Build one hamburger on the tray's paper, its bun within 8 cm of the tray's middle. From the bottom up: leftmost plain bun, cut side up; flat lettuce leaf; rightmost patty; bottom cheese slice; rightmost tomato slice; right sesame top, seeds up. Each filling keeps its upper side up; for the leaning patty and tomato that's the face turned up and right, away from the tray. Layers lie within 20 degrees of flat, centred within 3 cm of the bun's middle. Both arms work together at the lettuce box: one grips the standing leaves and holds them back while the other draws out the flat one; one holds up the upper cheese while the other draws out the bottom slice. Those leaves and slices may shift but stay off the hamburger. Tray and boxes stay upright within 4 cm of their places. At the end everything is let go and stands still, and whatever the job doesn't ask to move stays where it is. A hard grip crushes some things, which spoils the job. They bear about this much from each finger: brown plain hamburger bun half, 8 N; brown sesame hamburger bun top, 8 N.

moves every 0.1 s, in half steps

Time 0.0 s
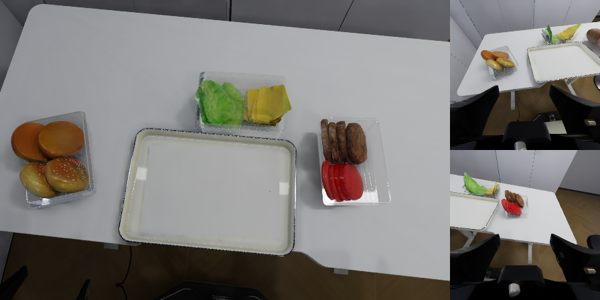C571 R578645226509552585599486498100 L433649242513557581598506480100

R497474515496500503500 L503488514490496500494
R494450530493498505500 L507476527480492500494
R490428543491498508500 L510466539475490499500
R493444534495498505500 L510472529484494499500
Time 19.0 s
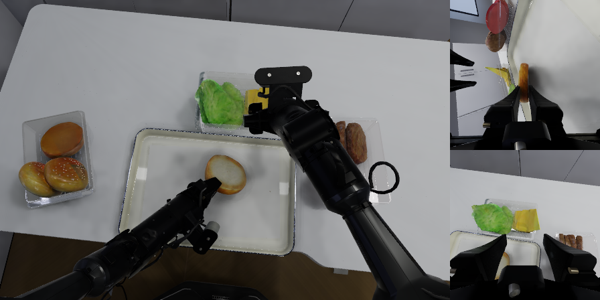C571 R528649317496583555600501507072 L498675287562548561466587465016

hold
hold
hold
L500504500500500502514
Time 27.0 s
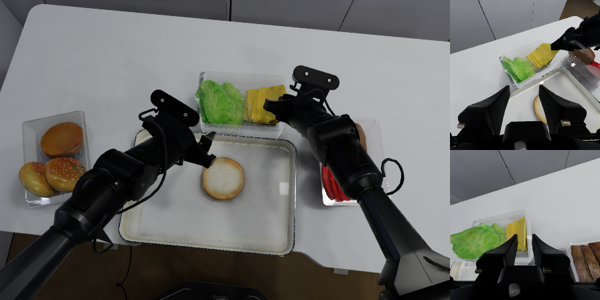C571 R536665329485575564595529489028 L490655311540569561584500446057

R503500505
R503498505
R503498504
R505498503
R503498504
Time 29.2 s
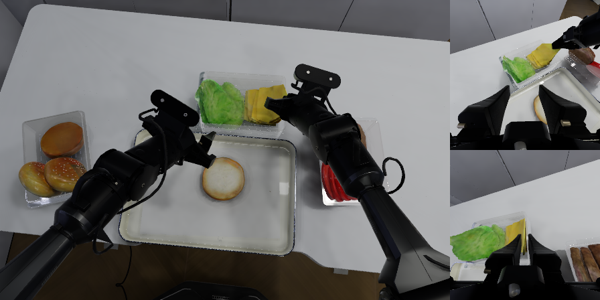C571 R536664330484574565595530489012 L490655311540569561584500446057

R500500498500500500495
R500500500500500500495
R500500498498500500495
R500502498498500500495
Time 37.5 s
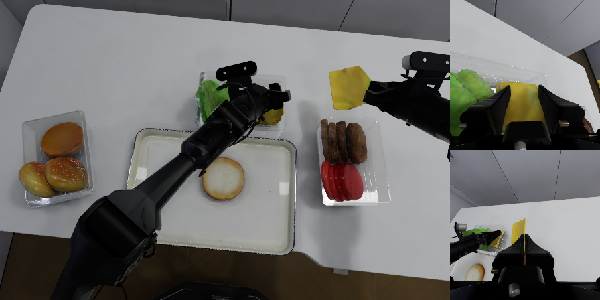C571 R573644328472565571595530510001 L527675341538567563589454496055

L497500496498500513500
L497500496498500511506
L497498496500500510500
L497498496500500510505
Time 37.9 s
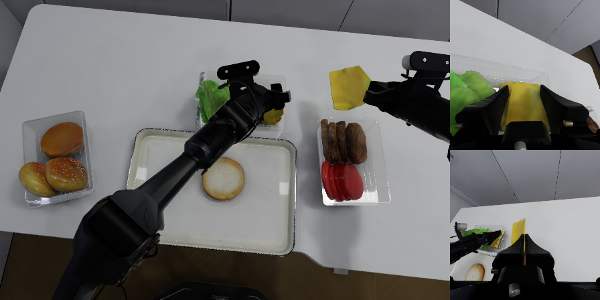C571 R573644328472565571595530510001 L526676341534570563591459496062

L497496496500500510500
L499496496499498506500
L501496496
L504498497
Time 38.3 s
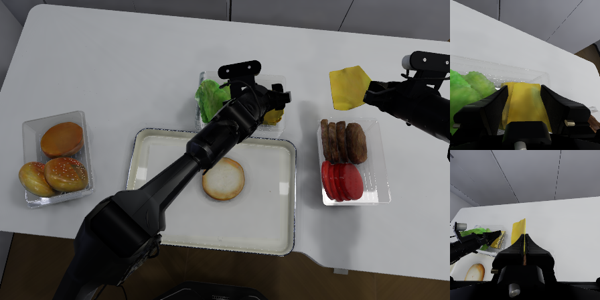C571 R573644328472565571595530510001 L526676341532570564593462496064

L504498497
L502498498
L502498498
hold
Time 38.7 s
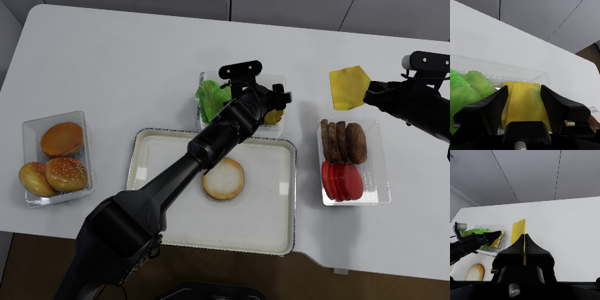C571 R573644328472565571595530510001 L526675341531571563593463496064

hold
hold
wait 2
L498486500502500502500
L496472503
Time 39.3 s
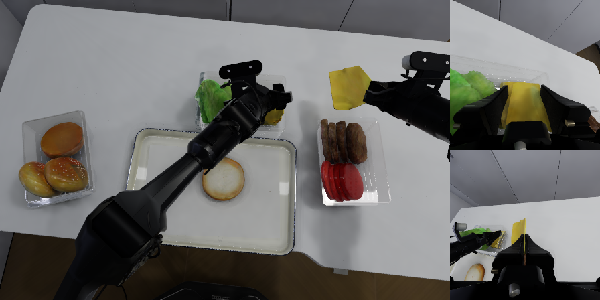C571 R573644328472565571595530510001 L526675341531571564593463496064

L505474507501500485481
L516480511500502469481
L527486513497504456473
L522488520496502450481
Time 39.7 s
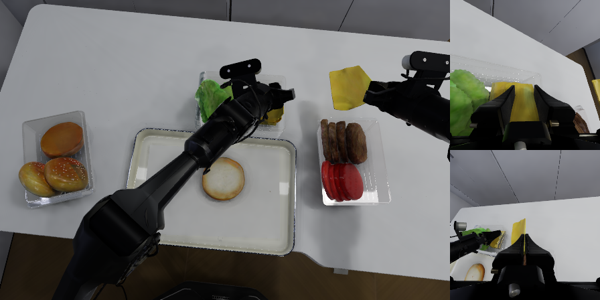C571 R573644328472565571595530510001 L529674341539568562588453496037

L512486520499500464491
L503492514502500479500
L500500508504500491500
L495510507
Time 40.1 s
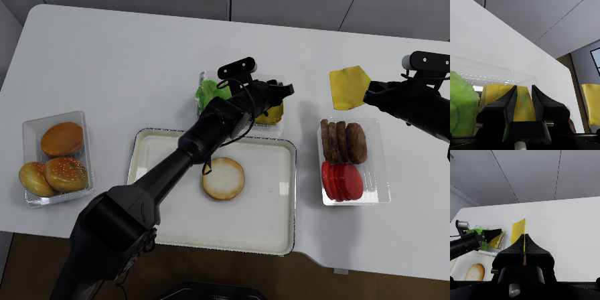C571 R573644328472565571595530510001 L531674342549562561580440496028

L495512507
L495510507
L493514507501498496500
L493518505
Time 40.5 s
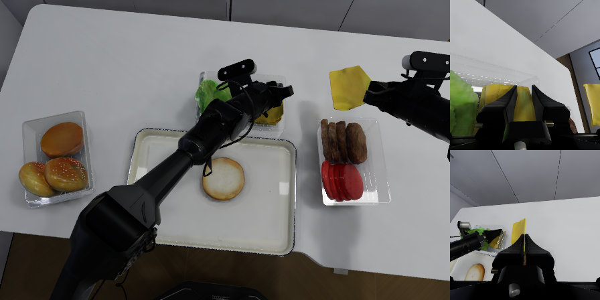C571 R573644328472565571595530510001 L532675343550561561579439496028

L493514505
L493508507
L493506505
L491506506
L491508506
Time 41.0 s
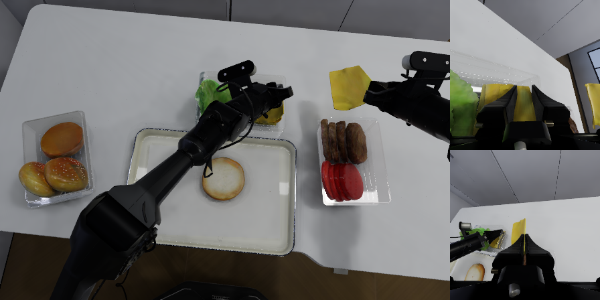C571 R573644328472565571595530510001 L532676343551560562579438496028

L493506505
L493506505
L493506504
L495506503
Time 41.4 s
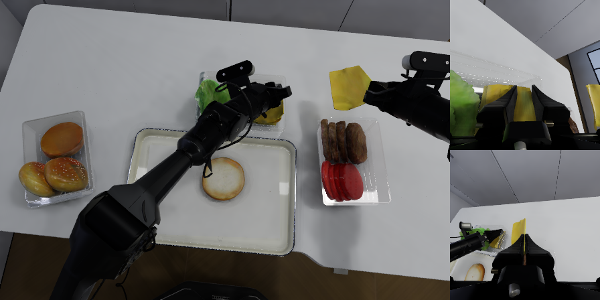C571 R573644328472565571595530510001 L531676343551560562578438496028

L496502503
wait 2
L498502500
L498504500
L496504501498500500505
L496504501498500500505
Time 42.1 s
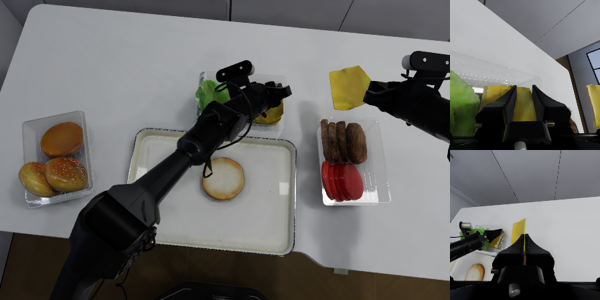C571 R573644328472565571595530510001 L531676343551559562578438496031

L494506499499500506506
L492506500498500513500
L492506500499500516506
L491508498498500523505
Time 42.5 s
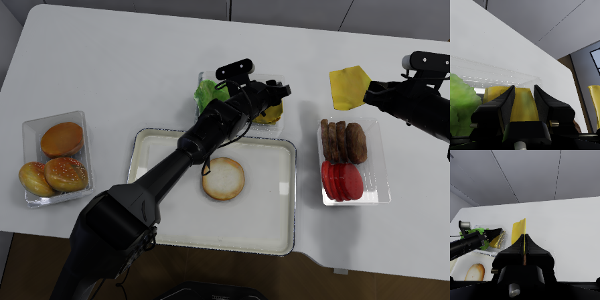C571 R573644328472565571595530510001 L530676344548561563581442495038

L495506495498500523506
L497506495498500521500
L498506492498500519505
L498506492497500517500
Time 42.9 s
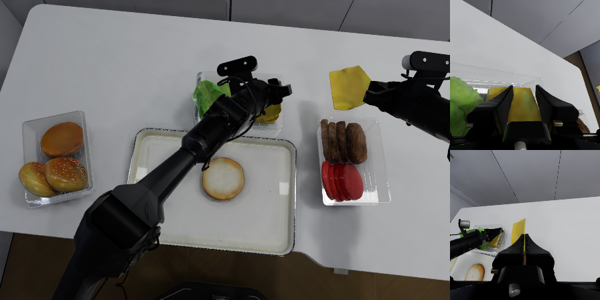C571 R573644328472565571595530510001 L529676345541566563587450495044

L500506492499498516506
L500504492499498515500
L502504491498500511500
L502504491497500507500
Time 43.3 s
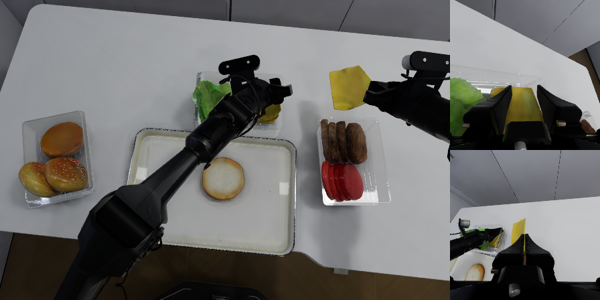C571 R573644328472565571595530510001 L528676345537568564589455496049

L504504491
L506504491
L506504491
L502504491
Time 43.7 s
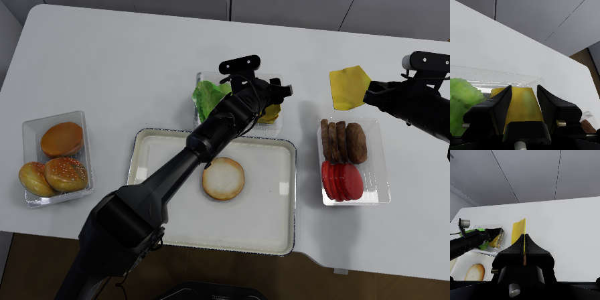C571 R573644328472565571595530510001 L528676345536568563590456496049

L503502493
L503504495
L503502495
L503502495
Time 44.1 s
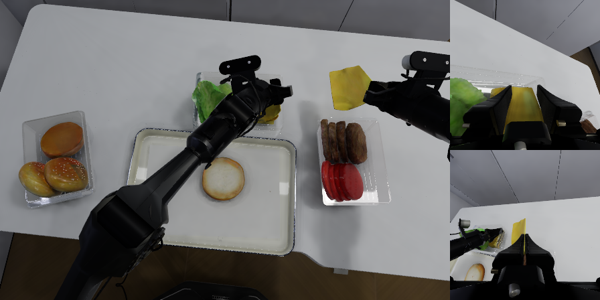C571 R573644328472565571595530510001 L528676344536569563590457496049

L504502497
L504502497
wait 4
L500502498501500506500
L498502498501500514500
L498502498501500516508
L496502501501500516508
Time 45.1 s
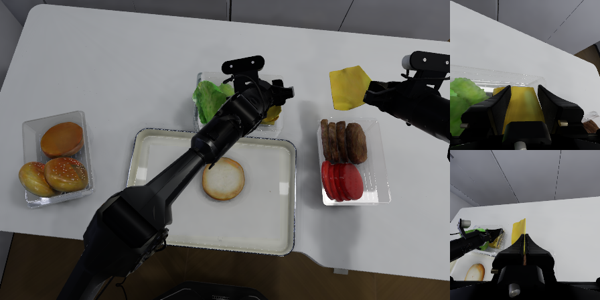C571 R573644328472565571595530510001 L527676344531571563593463496054

L496502501502500512506
L496502503502500510500
L495502503502502510505
L495500503502502508500
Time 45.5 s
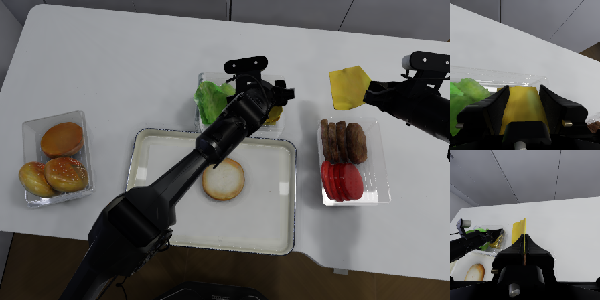C571 R573644328472565571595530510001 L527677344527573563595468497060

L495500503502502508505
L496500503504502507500
L497498505503502505500
L499498504
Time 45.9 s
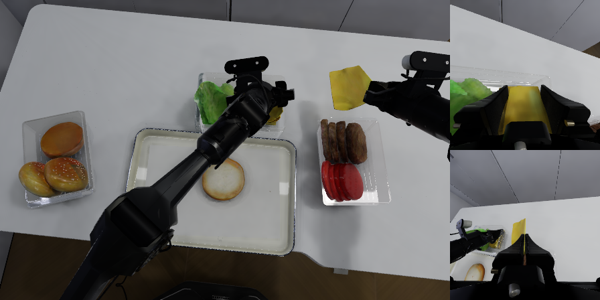C571 R573644328472565571595530510001 L526677343525573563595471497064

L499498504
L499496504
L499496504
L501496504
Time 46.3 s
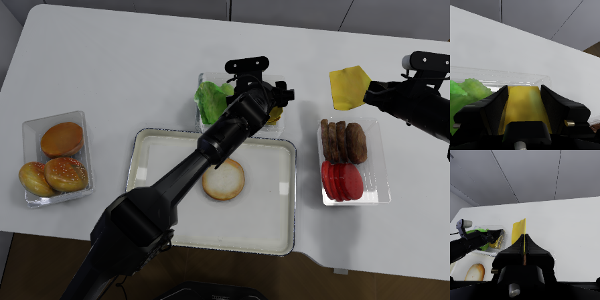C571 R573644328472565571595530510001 L526677344525573563596471496064

L501496504
L501496504
L498496502
hold
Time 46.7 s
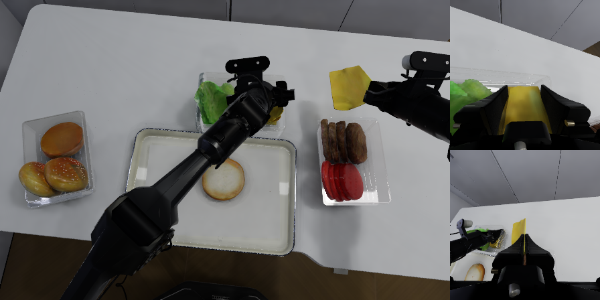C571 R573644328472565571595530510001 L526677344525573563596471496064

hold
L498498502500500500495
L498498502500500500495
L498498500500500500495
hold
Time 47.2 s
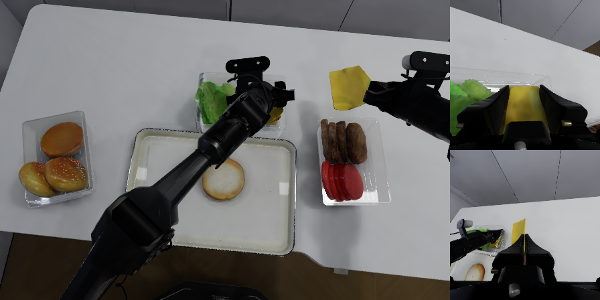C571 R573644328472565571595530510001 L526677344525573563596472495058

hold
hold
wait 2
L502498500500500500495
L500498500500500500495
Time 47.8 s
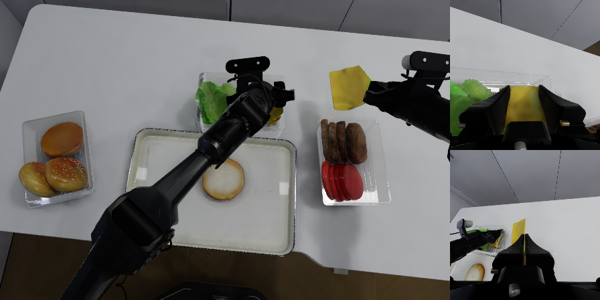C571 R573644328472565571595530510001 L526677344525573563596472495054

L500498500500500500495
hold
hold
hold
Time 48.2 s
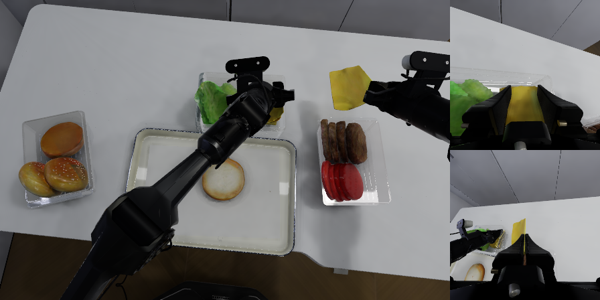C571 R573644328472565571595530510001 L526677344524574563596472495051

hold
L500486500504498499500
L498474500506496499500
L497456496505498497500
L498440490503502495500
L503432475495508495500
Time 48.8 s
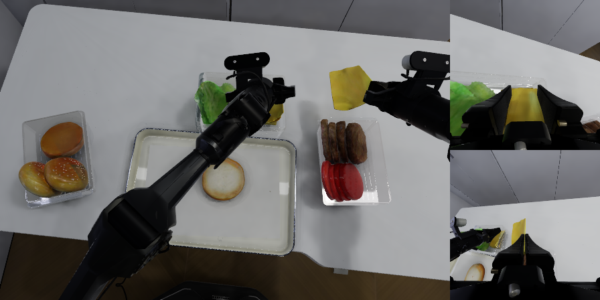C571 R573644328472565571595530510001 L526672343525572565596471495051

L510432459487514496500
L518454447483516495500
L522472447483516495500
L521486453485514495500
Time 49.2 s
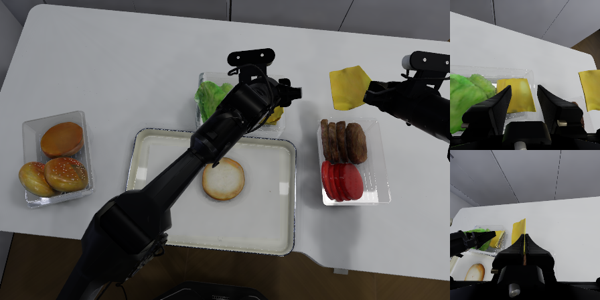C571 R573644328472565571595530510001 L528665336531577556594468491051

L518494460485512499500
L517496464489510498500
L513494473493508497500
L511500482496504499500
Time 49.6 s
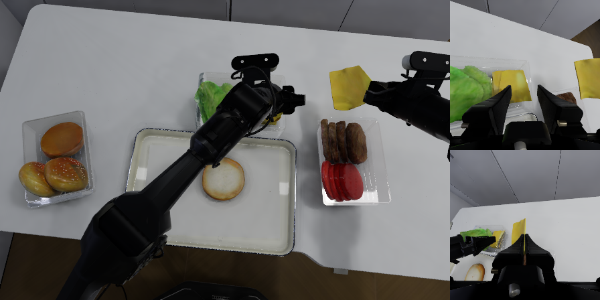C571 R573644328472565571595530510001 L530665332534580550594467489051

L507504486496504499500
L507508486
L507512486496504499500
L507514486496504499500
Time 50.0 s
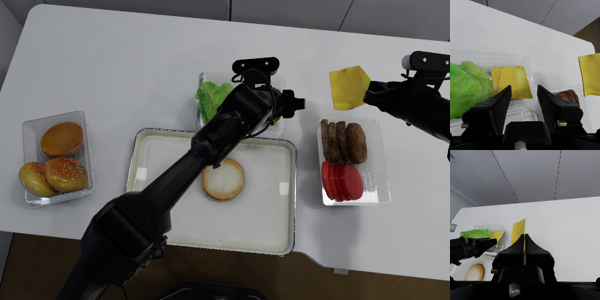C571 R573644328472565571595530510001 L530668330533582547594468489051

L509504492
L509498494
L509492496
L508492498
L508492498
L508492498
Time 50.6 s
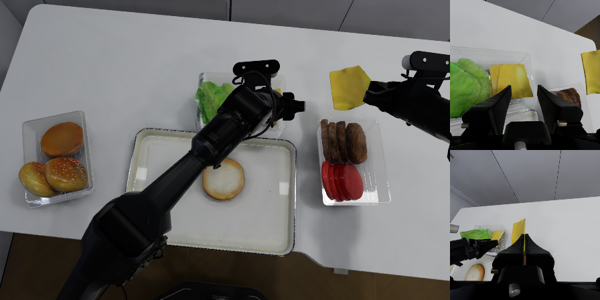C571 R573644328472565571595530510001 L531669329534582546594468488051

L506492499
L504494499
L502496500
hold
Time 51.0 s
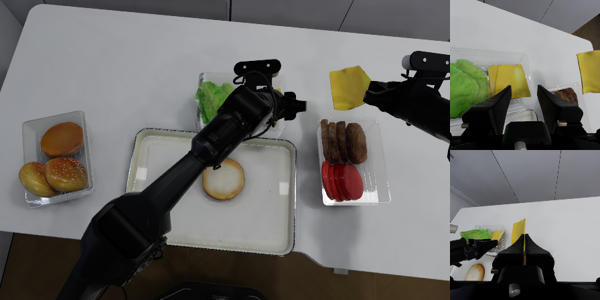C571 R573644328472565571595530510001 L531668329535581546593467488051

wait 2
L500506498
L499510496
L497512496
L495512497
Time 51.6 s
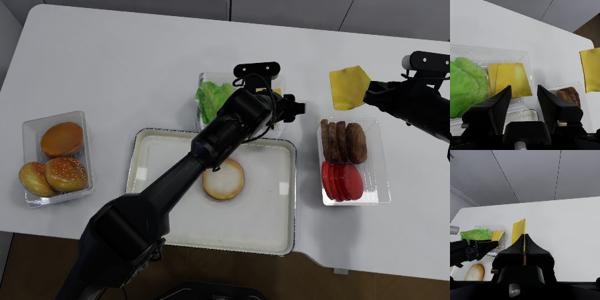C571 R573644328472565571595530510001 L531669329535581546593467487051

L494508499
L494504501
L492504502
L491504504
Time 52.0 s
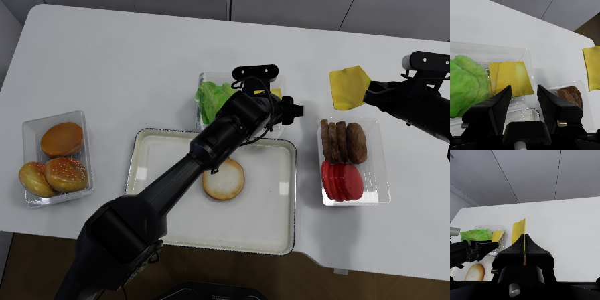C571 R573644328472565571595530510001 L530670328535581546593467487051

L489504504
L489506504
L487506505
L485506507
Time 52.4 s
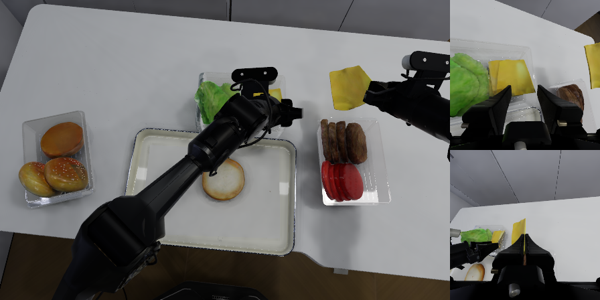C571 R573644328472565571595530510001 L530671327536581546593467486051

L482506510
L480508510
L476510511
L472512512
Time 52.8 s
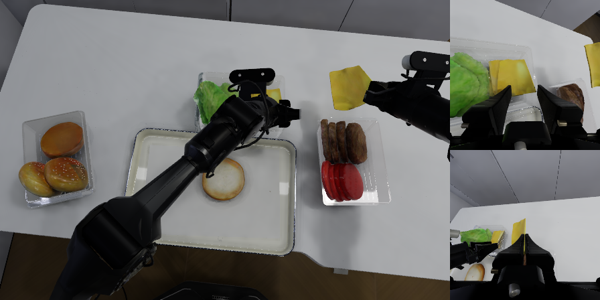C571 R573644328472565571595530510001 L529671327537581546593466485051

L474512513
L478512513
L480512510
L484512509
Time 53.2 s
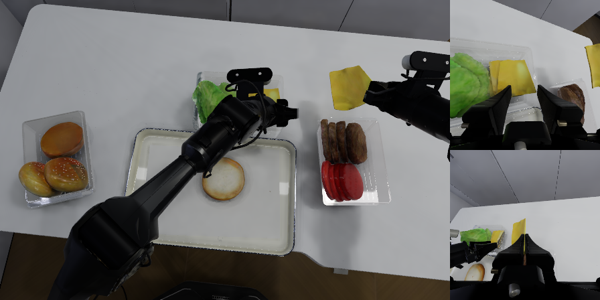C571 R573644328472565571595530510001 L528671327538580547593465485051

L484512509497498505500
L484512509497498505500
L483510507
L489510504
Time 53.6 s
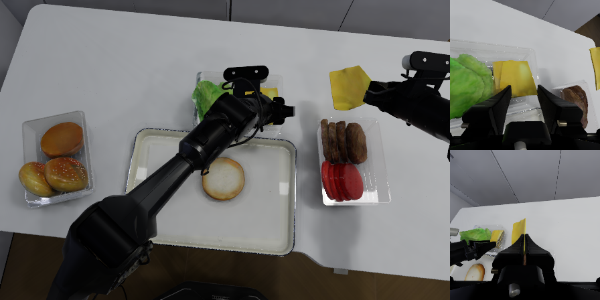C571 R573644328472565571595530510001 L526671329536581547593466486051

L498508500
L500508498
L500506498
L500506498
L500506498
L500506498
L500504498
L500504498
L500504498
L500504498
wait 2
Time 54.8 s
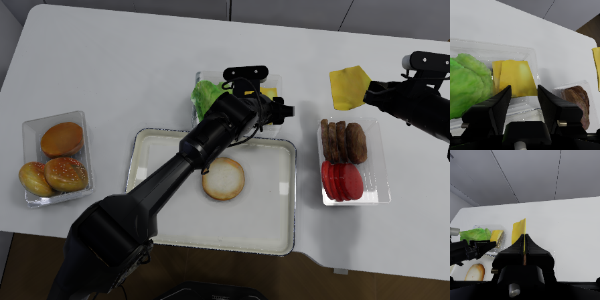C571 R573644328472565571595530510001 L526672329536581546593466487051

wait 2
L498504502501504506500
L497508507502510512500
L496510509503512516500
L495508513505512517500
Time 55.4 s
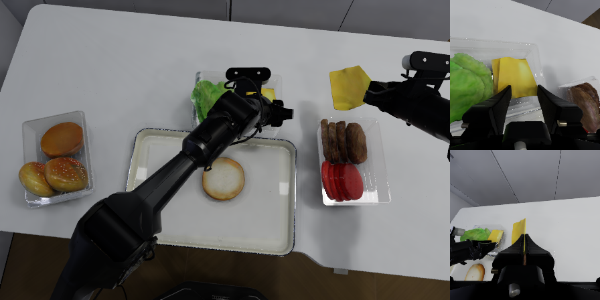C571 R573644328472565571595530510001 L526675329533584544594472482051

L496496519511508512509
L492496522513504512509
L490496522513502512512
L492498522512502510508
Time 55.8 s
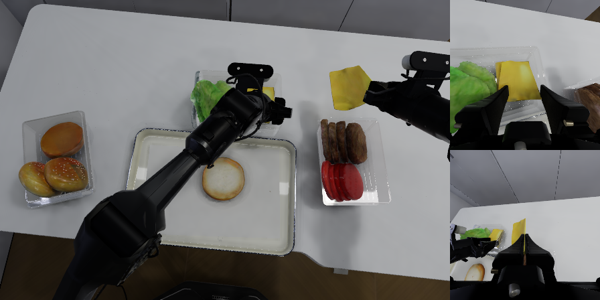C571 R573644328472565571595530510001 L524676331528584546596480479064

L494496522512502510509
L498486523513502505506
L496484523513500504508
L496484523512500500506
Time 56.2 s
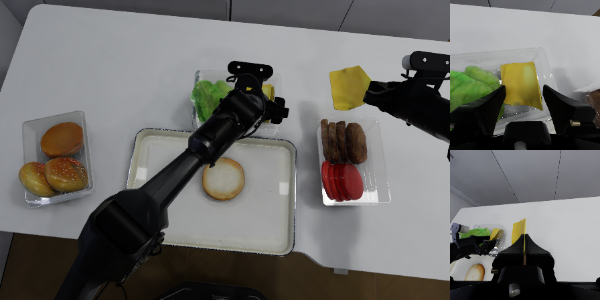C571 R573644328472565571595530510001 L522677334524584549596486477074

L500484518510500498500
L502484520509500496500
L501486524511498494500
L501488524512498489500
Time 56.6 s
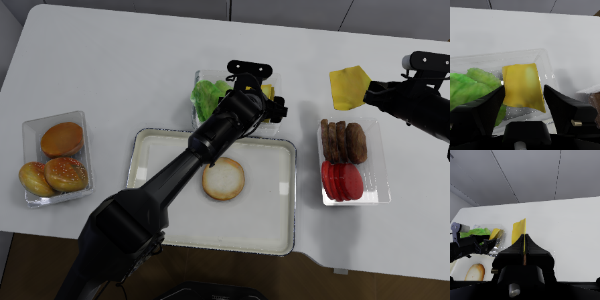C571 R573644328472565571595530510001 L521677335523583550596487477076

L501492524512498487500
L502492520508498488500
L501492516507498493500
L500492510505498493500
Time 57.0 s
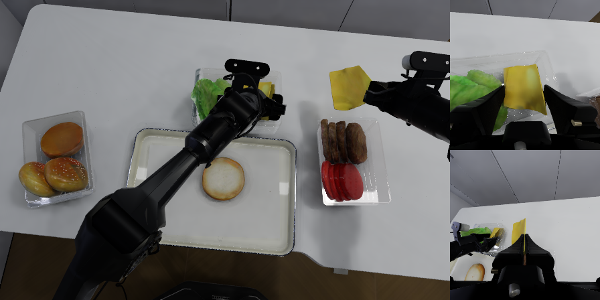C571 R573644328472565571595530510001 L521677337525581553596485476076

L502492510503498495500
L502492508503498495500
L502490508503498495500
L502492508503498495500
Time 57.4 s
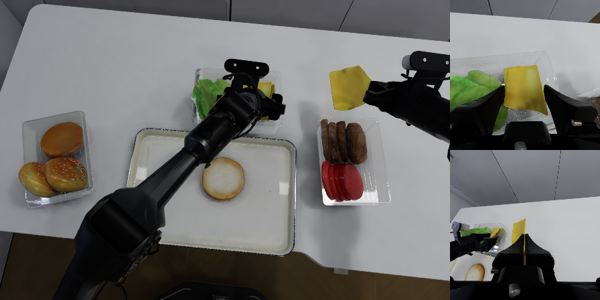C571 R573644328472565571595530510001 L521677337526580554596485477076

L503492505
L503492504
L504492501
L504494499
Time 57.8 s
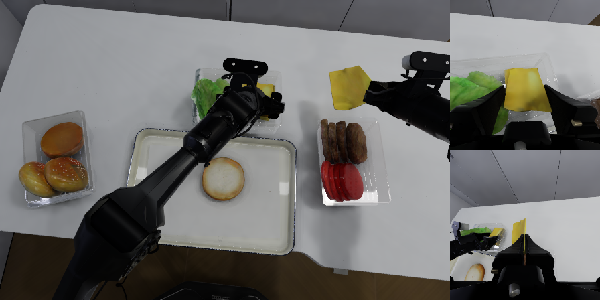C571 R573644328472565571595530510001 L521677338526580554596484477076

L504494499
L502494500
L502496500
L502496500
L502496500
L502496500
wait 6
L502498500500500500495
L502498500500500500495
L500500498500500500494
hold
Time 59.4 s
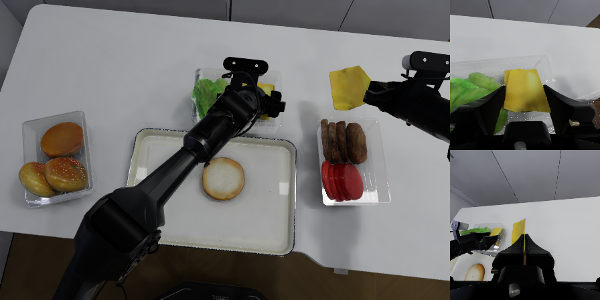C571 R573644328472565571595530510001 L521677338527579555596483477072

hold
hold
L500502498498500500507
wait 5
L498492498502500500500
L496482499
